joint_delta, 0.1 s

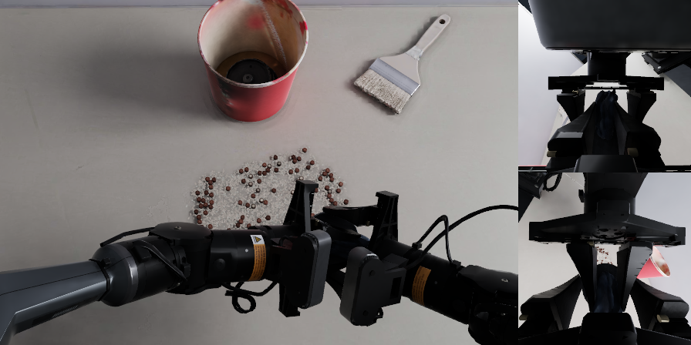R joints 27 65 -15 -68 -26 7, 204 -94 153, 48 71 -52, 81 -13 57, 74. L joints -56 99 -47 52 -28 -1, 190 -112 171, 16 -89 -44, -82 13 -55, 25. Camera -2 -8 850, 40 1 -92, 0 -100 -1

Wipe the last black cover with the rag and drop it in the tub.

R496500501498493498458 L552451561552476492475
